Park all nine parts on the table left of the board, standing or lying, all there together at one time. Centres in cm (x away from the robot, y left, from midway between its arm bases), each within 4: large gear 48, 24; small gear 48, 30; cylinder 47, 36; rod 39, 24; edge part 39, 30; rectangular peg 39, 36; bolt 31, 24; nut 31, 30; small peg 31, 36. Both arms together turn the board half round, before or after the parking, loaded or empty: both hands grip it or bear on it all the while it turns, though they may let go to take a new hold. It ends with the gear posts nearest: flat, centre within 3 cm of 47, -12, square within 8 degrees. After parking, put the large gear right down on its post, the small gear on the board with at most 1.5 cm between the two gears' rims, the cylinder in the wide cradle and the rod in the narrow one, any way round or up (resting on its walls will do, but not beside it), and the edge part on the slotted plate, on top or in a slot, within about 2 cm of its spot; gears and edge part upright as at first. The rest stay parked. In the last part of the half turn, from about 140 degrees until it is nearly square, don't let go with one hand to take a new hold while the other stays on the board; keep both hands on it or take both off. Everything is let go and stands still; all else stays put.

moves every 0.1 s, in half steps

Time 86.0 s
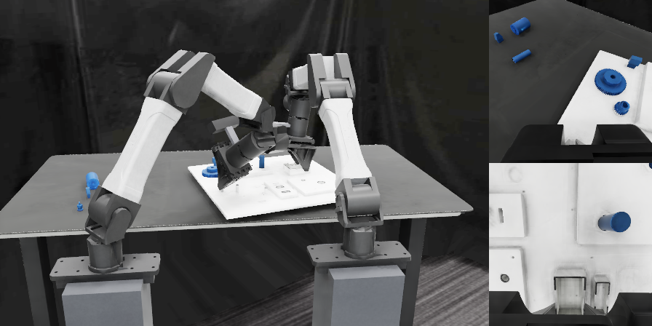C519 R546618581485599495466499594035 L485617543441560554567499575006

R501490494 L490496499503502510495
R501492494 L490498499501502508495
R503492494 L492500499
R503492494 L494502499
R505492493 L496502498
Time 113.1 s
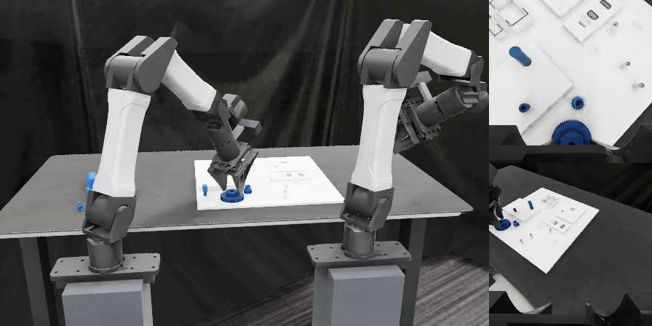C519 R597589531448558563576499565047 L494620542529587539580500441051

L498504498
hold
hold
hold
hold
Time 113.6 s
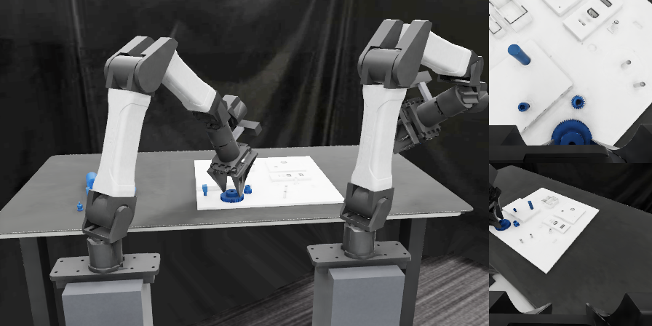C519 R597589531448558563576499565047 L494620542529587539580500441051

L500500502500498500467
L500500500500498500467
L500500500500500500481
L502500500500500500489
L502500500500500500489
L502500500500500500489
L502482500504500498490
L502464500507500493490
L496426502515498489490
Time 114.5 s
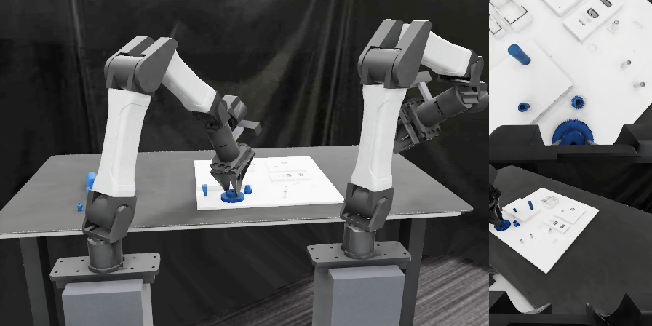C519 R597589531448558563576499565047 L494620542529587540580500441030

L489388507522496482490
L451384531525484484490
L412400550521472486490
L371442564511462493490
L349476566504456498490
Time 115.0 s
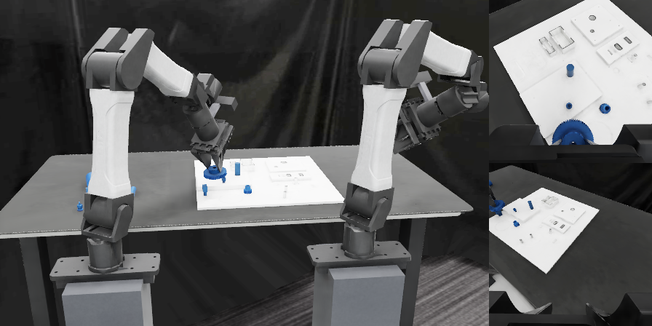C519 R597589531448558563576499565047 L478607551527580554589501455030

L347484562500456498490
L349484562500456498490
L353484566500456498490
L356484573500456500490
L362484577500458500490
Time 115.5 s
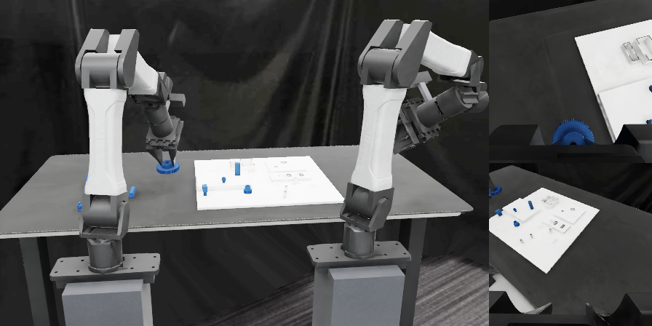C519 R597589531448558562576499565047 L448608563510580559599500483030

L368486572500458498490
L402518553492468499490
L435550534484476497490
L473568512478488498490
L496568500478492498490
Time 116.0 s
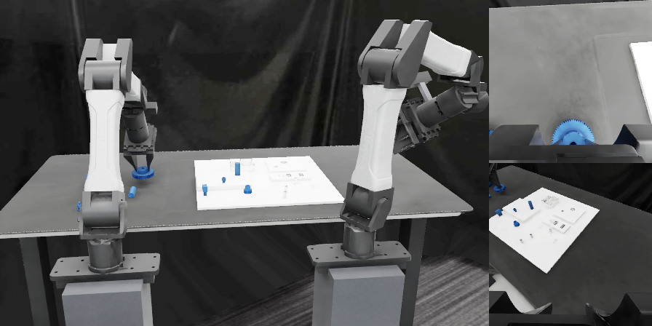C519 R597589531448558562576499565047 L429618574499584554600500502030

L500542498484494499490
L500514504492494501490
L501498508
L500496504496496500490
L500496502496496500490
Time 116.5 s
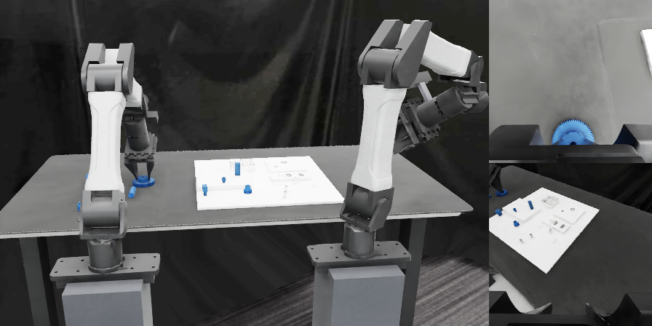C519 R597589531448558563576499565047 L429622574499586551600499502030

hold
hold
hold
hold
hold
